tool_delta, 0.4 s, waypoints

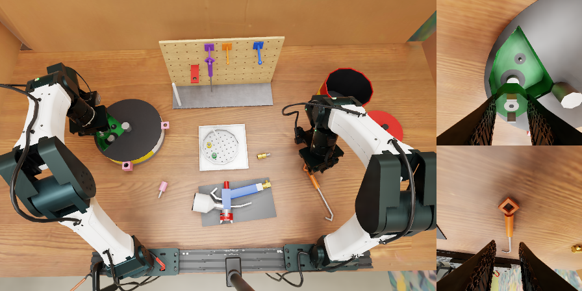R 285 737 184, 14 93 -34, 93 0 38, 31. L -374 717 306, 1 100 0, 97 -1 24, 37. Camera 801, -1 94 34, 100 1 0

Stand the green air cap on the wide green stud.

R500500500500500500501 L498498519500499499463
